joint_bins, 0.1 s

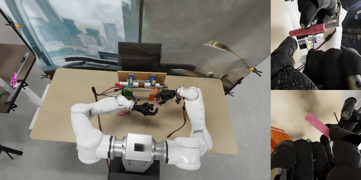R joints -67 -56 77 -83 4 -28 75, 383 -131 212, -71 58 -39, -70 -59 40, 11, tips -15 -143 199, -13 -156 193, -21 -125 110, -6 -125 109, 8 -117 98. L joints 36 -58 2 -81 128 34 51, 355 -110 195, 50 -81 -30, -70 -59 41, 34, tips -19 122 207, -7 164 200, -19 123 108, -9 124 94, 8 116 92. Camera -135 20 1262, 50 2 -86, 7 -100 2

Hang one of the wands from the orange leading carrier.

128 128 128 128 128 128 128 0 128 128 128 128 128 128 128 128 128 128 128 128 128 128 128 127 123 128 133 129 126 126 88 128 128 128 128 128 128 128 128 128 128 128 128 128 128 128
